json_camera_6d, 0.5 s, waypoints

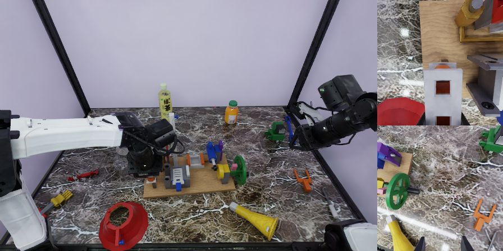R 330 57 588, -20 39 90, 96 -11 26, 36. L -130 165 655, -1 60 80, 100 -7 6, 32. Camera 653, -1 -76 -65
{"right": {"position": [0.330, 0.057, 0.588], "rotation": [-0.203, -0.913, 0.355, 0.958, -0.110, 0.265], "gripper": 0.036}, "left": {"position": [-0.130, 0.165, 0.655], "rotation": [-0.098, -0.794, 0.600, 0.995, -0.073, 0.065], "gripper": 0.032}}

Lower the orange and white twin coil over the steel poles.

{"right": {"position": [0.330, 0.057, 0.588], "rotation": [-0.203, -0.913, 0.355, 0.958, -0.110, 0.265], "gripper": 0.036}, "left": {"position": [-0.130, 0.167, 0.656], "rotation": [-0.092, -0.809, 0.581, 0.995, -0.059, 0.076], "gripper": 0.020}}
